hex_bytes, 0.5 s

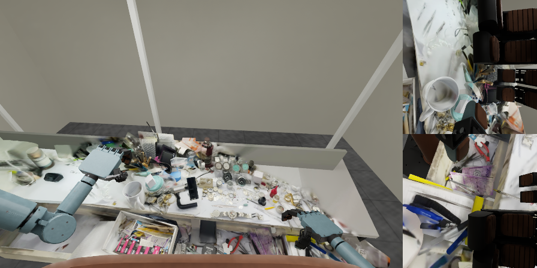R 393 771 274, -21 93 -29, -20 -33 -92, 100, tips -76 -56 119, -103 -169 115, -80 -183 110, -14 -81 61, 5 -92 52. L -325 544 453, -3 97 25, -10 -25 96, 34, tips -72 78 104, -74 120 110, -52 134 110, -12 83 61, 8 92 53. Base. Camera 794, 0 63 78, 100 1 0

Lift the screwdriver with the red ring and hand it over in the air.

7FF7E281D8067F37F94CB800800800800800800800800800800800800800800800800800800800800800C08800800800800800800800800800800800800800800800800800800
